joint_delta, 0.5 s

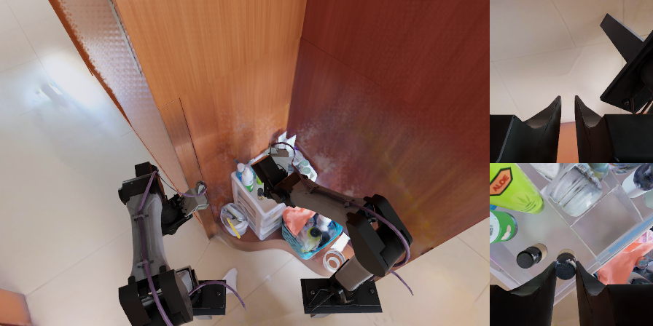R joints 39 91 57 -23 26 35, 319 -42 323, 66 -3 -75, -6 -100 -1, 19. L joints 18 66 59 -82 15 80, 158 271 382, 10 -23 -97, -89 -46 2, 13. Camera -146 43 1160, 57 1 -82, -1 -100 -2

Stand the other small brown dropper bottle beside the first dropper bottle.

R505510475529505502481 L500500500500500500499
